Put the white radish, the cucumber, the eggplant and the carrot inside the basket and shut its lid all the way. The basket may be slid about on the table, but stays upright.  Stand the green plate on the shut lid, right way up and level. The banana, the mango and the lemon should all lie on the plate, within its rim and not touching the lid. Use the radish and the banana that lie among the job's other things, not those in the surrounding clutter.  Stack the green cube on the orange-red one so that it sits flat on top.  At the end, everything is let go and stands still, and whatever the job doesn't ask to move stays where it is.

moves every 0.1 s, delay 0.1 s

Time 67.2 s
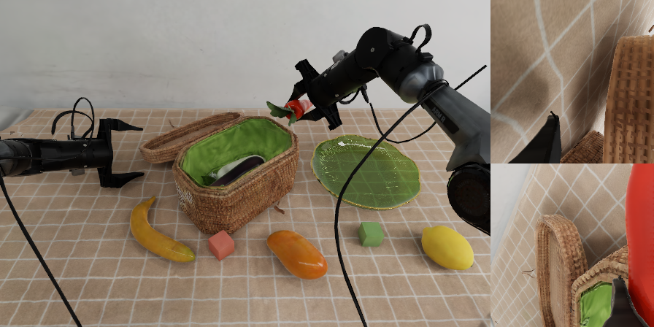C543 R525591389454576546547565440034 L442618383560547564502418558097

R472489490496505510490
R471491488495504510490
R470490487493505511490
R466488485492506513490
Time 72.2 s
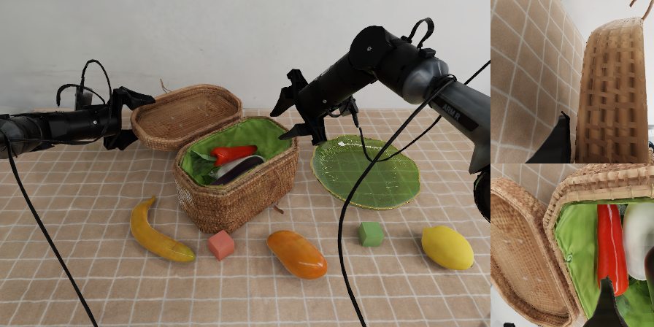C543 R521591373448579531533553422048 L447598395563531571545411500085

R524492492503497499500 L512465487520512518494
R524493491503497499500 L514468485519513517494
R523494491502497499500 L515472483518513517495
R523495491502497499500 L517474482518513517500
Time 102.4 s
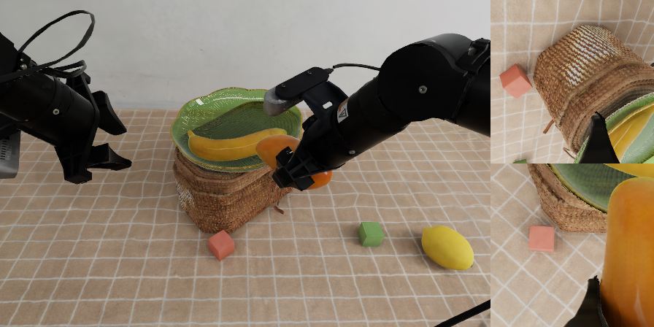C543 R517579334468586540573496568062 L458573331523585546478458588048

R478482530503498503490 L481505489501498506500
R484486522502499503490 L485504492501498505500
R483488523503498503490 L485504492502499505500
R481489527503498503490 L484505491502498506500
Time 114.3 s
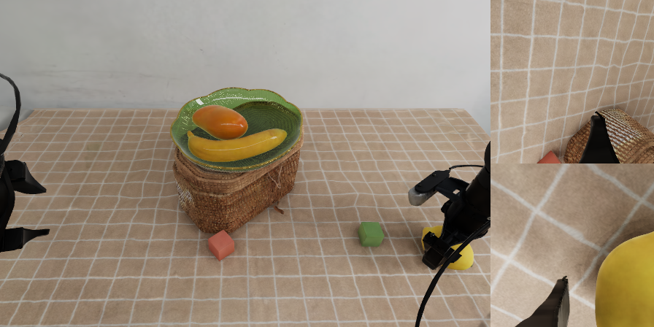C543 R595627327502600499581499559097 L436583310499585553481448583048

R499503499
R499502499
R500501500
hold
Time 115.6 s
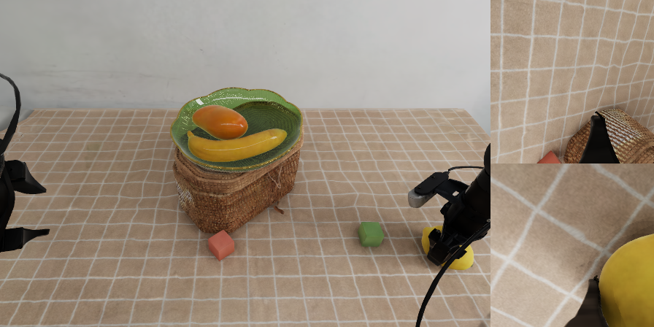C543 R595628327502600500580498559062 L436583310499585553481448583048

R500500500500501500460
R500483500
R499465501
R493449509503504500490
R486440515506507500490
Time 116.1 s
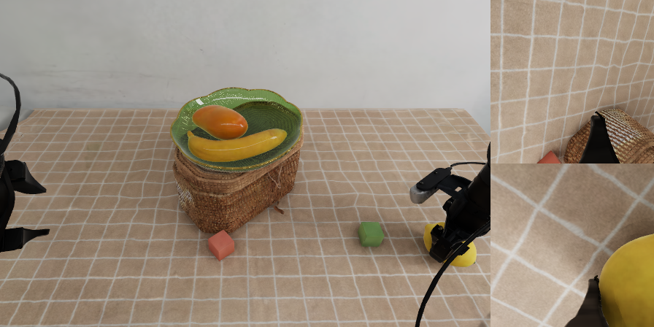C543 R595621328502600500581498558061 L436583310499585553481448583048

R474446524510513501490
R464453530513516502490
R457457532515518504490
R455457532516519506490
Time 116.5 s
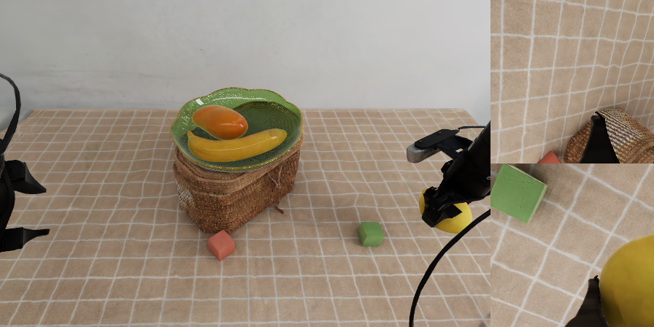C543 R586607337502599512590493544061 L436583310499585553481448583048

R453456529516519508490
R451454527516519510490
R450453524515518512490
R449451522516517513490
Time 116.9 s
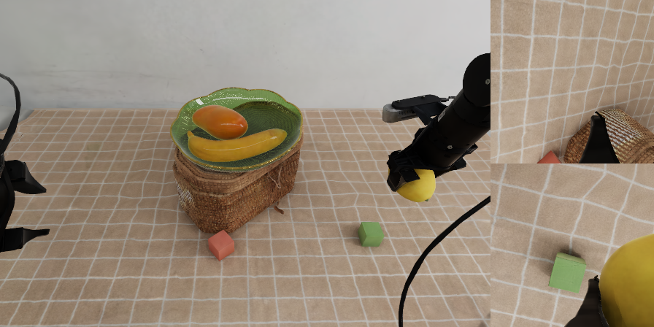C543 R570595345497597526597497523061 L436583310499585553481448583048

R447450522515517515490
R444450523515516516490
R450456523512514515490
R456466522509511513490
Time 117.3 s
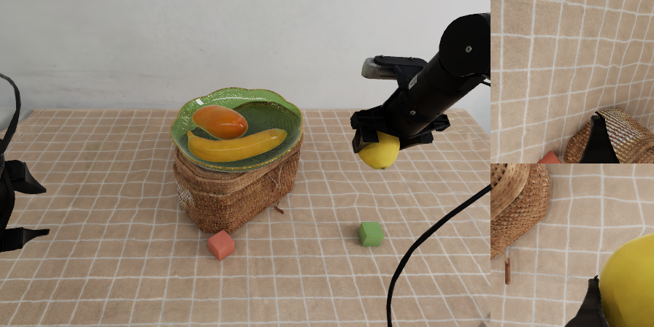C543 R552581352488591541599511505061 L436583310499585553481448583048

R461473521507509512490
R472481515505506508490
R471483517505505508490
R468483520505505509490
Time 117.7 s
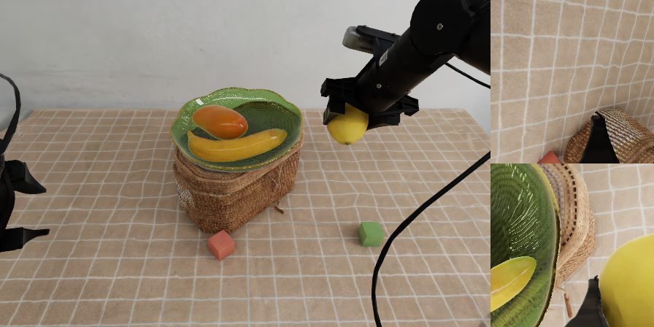C543 R542576358483587546598521496061 L436583310499585553481448583048

R463482523505505510490
R471485517505504508490
R469487516504504508490
R465488517504504509490
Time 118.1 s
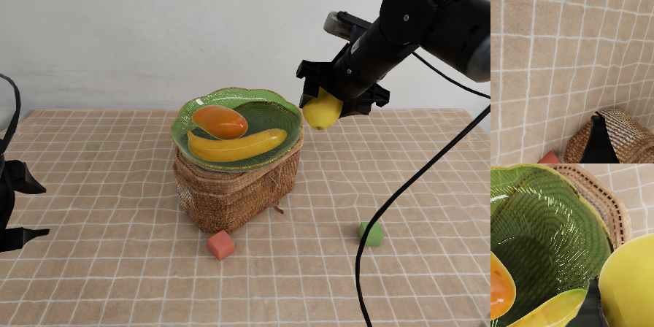C543 R532574365478584550595530492061 L436583310499585553481448583048

R460487521505505510490
R468489515504504508490
R468493514503504508490
R466496514502503508490
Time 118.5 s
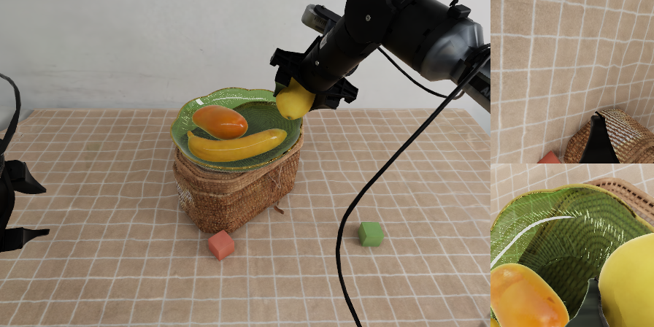C543 R519573371472580554590541486061 L436583310499585553481448583048

R465497513502503509490
R473505509500502506490
R482509506499502503490
R487509505
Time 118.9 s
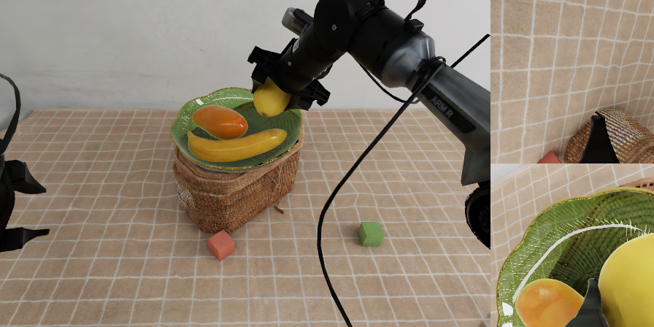C543 R512577375469579554587546483061 L436583310499585553481448583048

R491503502
R494501501500500500490
R495499502
R496500502501499499490
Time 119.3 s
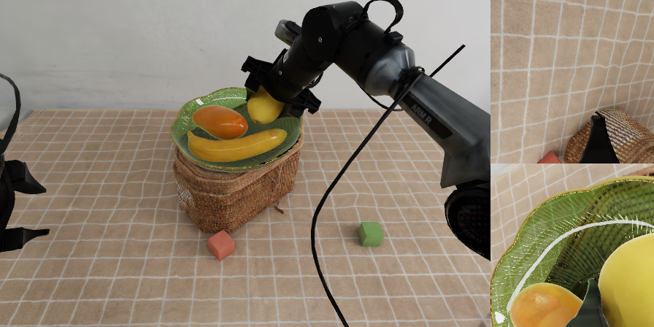C543 R510580376470580552587546481061 L436583310499585553481448583048

R496502501
R497501501500499499490
R497501500
R497500500
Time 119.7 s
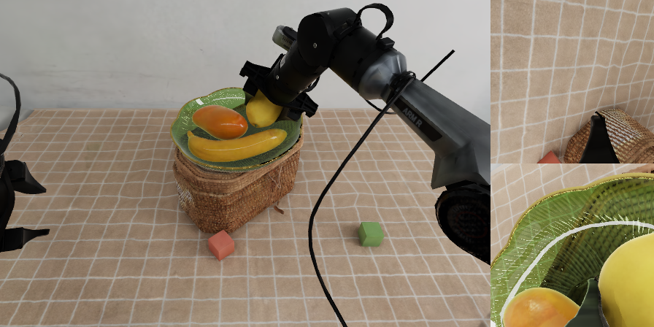C543 R510583376470581551587545480061 L436583310499585553481448583048

R497498499500499499521
R497497499501499499521
R498496499501499499518
R498494498
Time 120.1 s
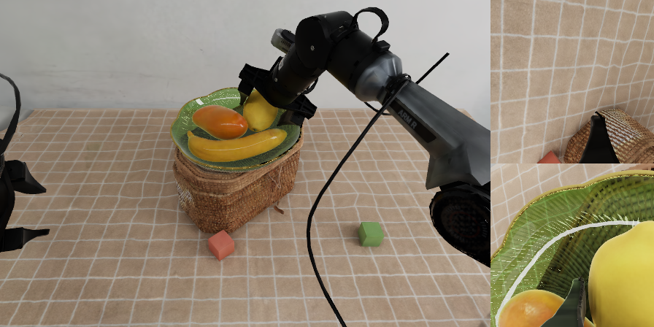C543 R509584377470581551587544480081 L436583310499585553481448583048

R498494498
R498494498
R498495499
R499496499
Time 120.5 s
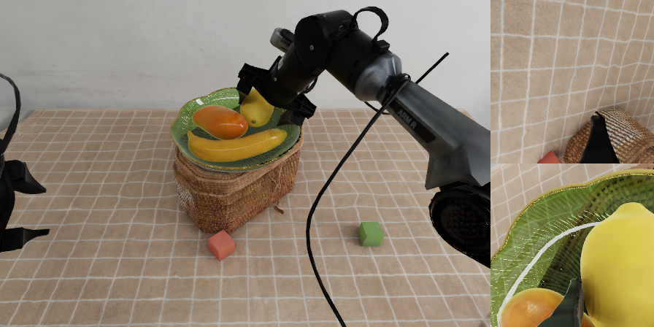C543 R509583376470581551588544481082 L436583310499585553481448583048

R500498500
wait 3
R503484495502500501500
R505468490504500502500
R512458481505497499500
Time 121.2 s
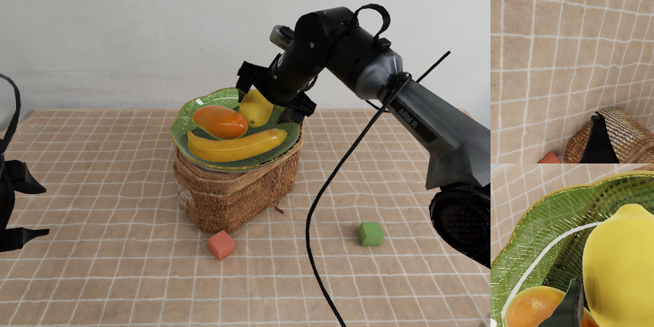C543 R509580376470580552588545482082 L436583310499585553481448583048

R518455473505494495500
R524470468503491489500
R527486466501488484500
R528499466500486481500
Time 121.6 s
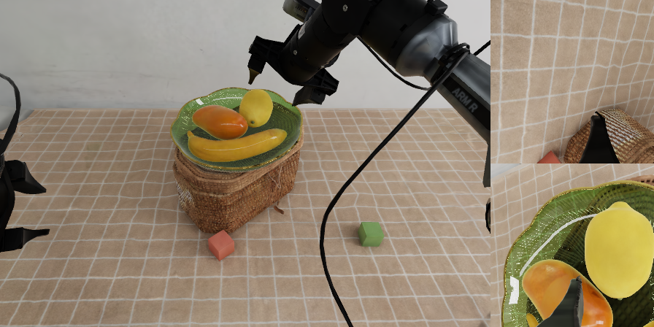C543 R516567367472580554592537492082 L436583310499585553481448583048

R529504466499486480500
R528506467499485480500
R528507469498485480500
R526511473498484481500
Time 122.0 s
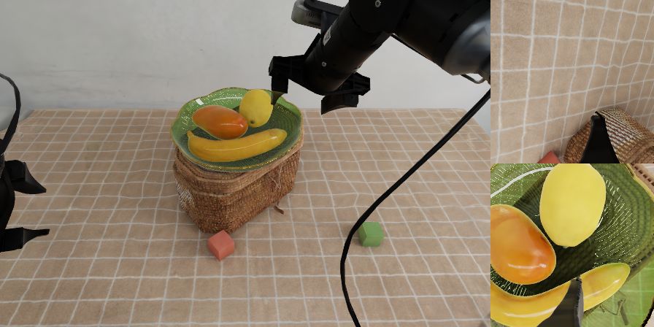C543 R525569356482586549598516508082 L436583310499585553481448583048

R524514477498484481500
R523518480497484481500
R522519483497484482500
R520520485496484482500
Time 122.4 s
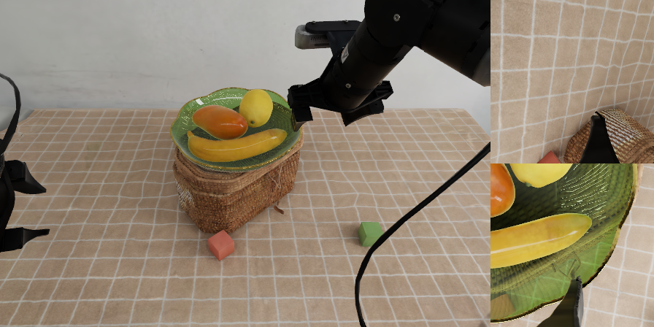C543 R533574349492590543596496526082 L436583310499585553481448583048

R519521487496484483500
R519521489495483483495
R519522490495483483495
R518522492495483483495
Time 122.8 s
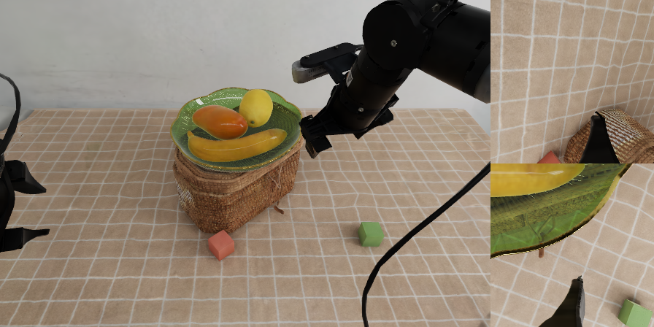C543 R538581346501592538587480546078 L436583310499585553481448583048

R518523493494483484500
R517523493494483484500
R517524493493483484500
R518525494492483484500
